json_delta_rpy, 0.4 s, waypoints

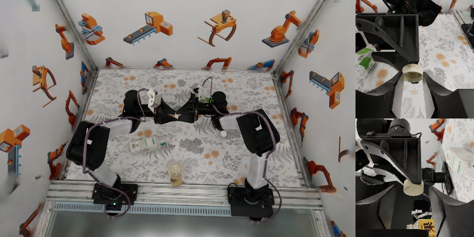R 316 23 178, 0 100 0, -2 0 -100, 52. L 310 41 179, 0 -100 0, -100 0 2, 29. Camera -135 6 942, 49 2 -87, 3 -100 -1

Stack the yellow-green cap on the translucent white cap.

{"right": {"position": {"x": 0.4, "y": 0.7, "z": -1.6}, "rotation": {"roll": -0.3, "pitch": 0.3, "yaw": -0.6}}, "left": {"position": {"x": -0.1, "y": 0.0, "z": -0.1}, "rotation": {"roll": 0.0, "pitch": 0.1, "yaw": 0.0}, "grip": 0.25}}
